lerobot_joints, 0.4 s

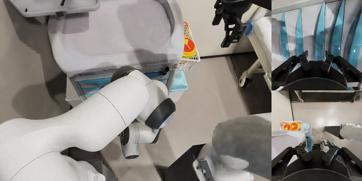R joints -1 -41 0 -153 0 112 46, 330 -256 308, 0 0 -100, -100 3 0, 85. L joints -53 94 3 -102 126 96 31, 415 71 -298, 97 6 -22, 22 -1 97, 67. Camera -70 58 769, 46 -6 -88, -13 -99 0
{"right_j1.pos": -0.9, "right_j2.pos": -40.8, "right_j3.pos": -0.3, "right_j4.pos": -152.9, "right_j5.pos": -0.3, "right_j6.pos": 112.1, "right_j7.pos": 46.1, "right_grip.pos": 100, "left_j1.pos": -53.3, "left_j2.pos": 94.0, "left_j3.pos": 2.9, "left_j4.pos": -101.8, "left_j5.pos": 126.1, "left_j6.pos": 96.0, "left_j7.pos": 31.5, "left_grip.pos": 79}

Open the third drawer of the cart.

{"right_j1.pos": -0.9, "right_j2.pos": -40.8, "right_j3.pos": -0.3, "right_j4.pos": -152.9, "right_j5.pos": -0.3, "right_j6.pos": 112.1, "right_j7.pos": 46.1, "right_grip.pos": 100, "left_j1.pos": -54.3, "left_j2.pos": 96.7, "left_j3.pos": 3.9, "left_j4.pos": -99.2, "left_j5.pos": 127.8, "left_j6.pos": 94.6, "left_j7.pos": 29.8, "left_grip.pos": 79}
